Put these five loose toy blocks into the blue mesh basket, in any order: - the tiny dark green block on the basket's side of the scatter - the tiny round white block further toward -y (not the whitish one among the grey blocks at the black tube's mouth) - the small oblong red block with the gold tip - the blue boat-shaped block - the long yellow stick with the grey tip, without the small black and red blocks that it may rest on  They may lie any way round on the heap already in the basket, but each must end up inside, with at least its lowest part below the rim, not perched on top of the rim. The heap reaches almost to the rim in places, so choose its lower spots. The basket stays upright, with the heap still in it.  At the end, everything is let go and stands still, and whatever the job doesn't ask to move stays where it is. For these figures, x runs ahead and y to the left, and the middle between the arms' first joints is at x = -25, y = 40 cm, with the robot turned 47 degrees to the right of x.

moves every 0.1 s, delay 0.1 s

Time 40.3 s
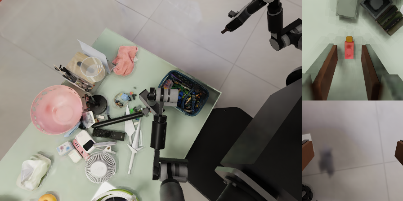C574 R602749424478596517567502574074e667745400 L501785316500600500434500575021e508740238

L500502500e484498497
L497501499
hold
hold
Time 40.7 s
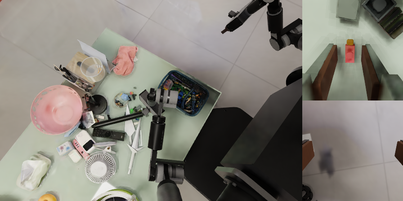C574 R602749424478596517567502574074e667745400 L501786316500600500434500575021e505740238

hold
L500500500500500500479
L500500500500500500479
L500500500500500500495
L500500500500500500495
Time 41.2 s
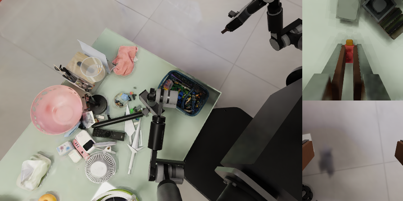C574 R602749424478596517567502574074e667745400 L501786316500600500434500575006e505740238

L500500500500500500495
L500495500
L500490500
L500480501
L500473501e483490507
L500478501e480490505
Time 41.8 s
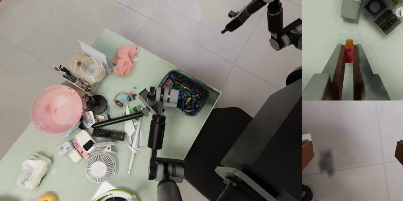C574 R602749424478596517567502574074e667745400 L501778316501600500434501575006e504738239

L498486500
L500493501
L500498501
hold
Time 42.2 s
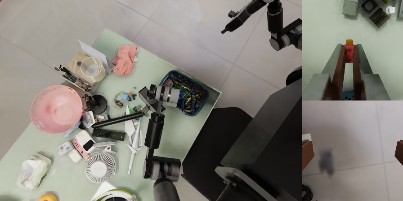C574 R602749424478596517567502574074e667745400 L501775316500600500434500575006e500736241

hold
L502494501500502499495
L503489502501503499495
L507475506502510500495
L511464508502516499495e486482515
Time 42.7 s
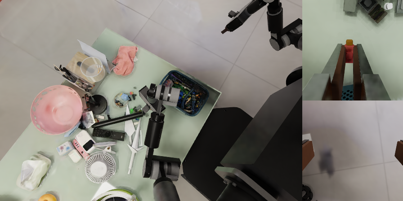C574 R602749424478596517567502574074e667745400 L503769317501600501440500580006e498734243

L516460513504523499495e483478517
L519459516505529499495
L525468519505531498495
L529478521505531498495
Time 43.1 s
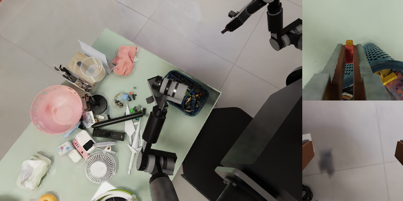C574 R602749424478596517567502574074e667745400 L512753323505600506477495597006e494725251

L534488524505531498495
L538494527505530498495
L542498529504529499495
L545501531504528499495
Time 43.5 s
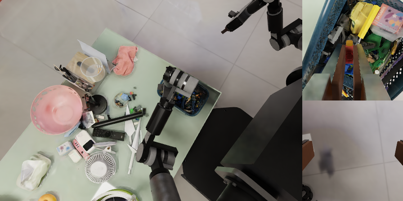C574 R602749424478596517567502574074e667745400 L528750335512599509523488597006e496718258

L535512524503517499495
L524522516501507500495
L513526507
L505525502
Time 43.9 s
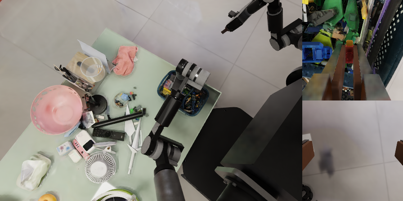C574 R602749424478596517567502574074e667745400 L539758343514599510539485591006e501715262

L501518501
L501511500e507507497
L501505500500500500514e506505498
L501502500500500499508
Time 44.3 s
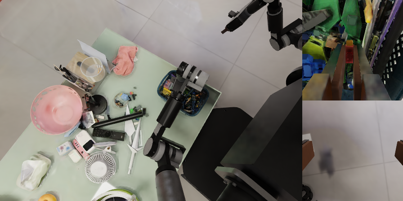C574 R602749424478596517567502574074e667745400 L540763343514599509539486591013e503718261

hold
hold
hold
hold
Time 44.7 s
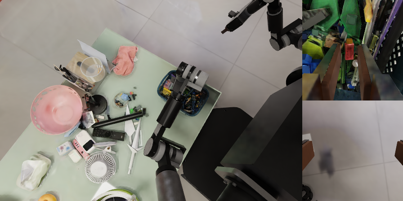C574 R602749424478596517567502574074e667745400 L540763343515598510539485591014e503717261

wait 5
L499493499
L499486499
L493470499500500500540
L487456498500500501540
L479455499501500501539
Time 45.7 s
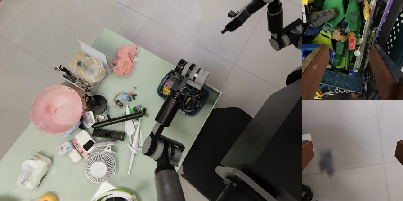C574 R602749424478596517567502574074e667745400 L537752342514599509539486591054e500713263

L472459500501500500520
L477472501500500500506
L485484501
L493493500
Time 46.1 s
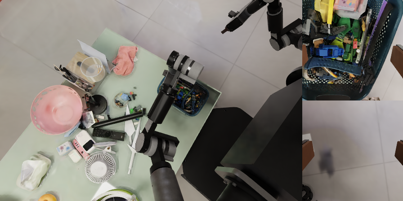C574 R602749424478596517567502574074e667745400 L528739342514599509539486591074e495707265

L498498500e494496499
Le495497499
hold
hold
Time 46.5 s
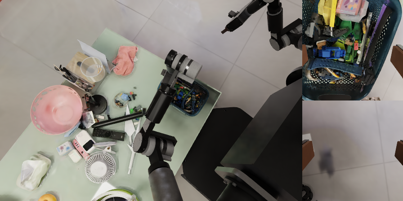C574 R602749424478596517567502574074e667745400 L527739341514599509539486591074e493706265

hold
hold
hold
hold
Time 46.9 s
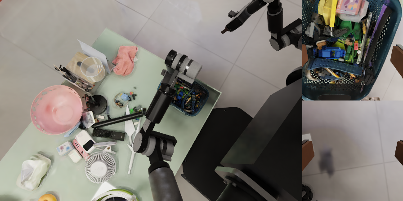C574 R602749424478596517567502574074e667745400 L527739341514599509539486591074e493706265

hold
hold
hold
hold
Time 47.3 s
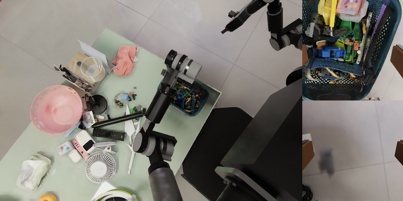C574 R602749424478596517567502574074e667745400 L527739341514599509539486591074e493706265

hold
hold
hold
hold
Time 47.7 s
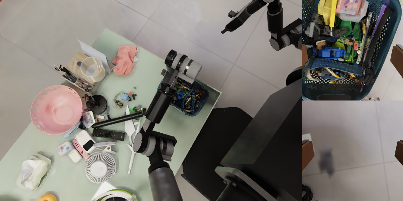C574 R602749424478596517567502574074e667745400 L527739341514599509539486591074e493706265

done
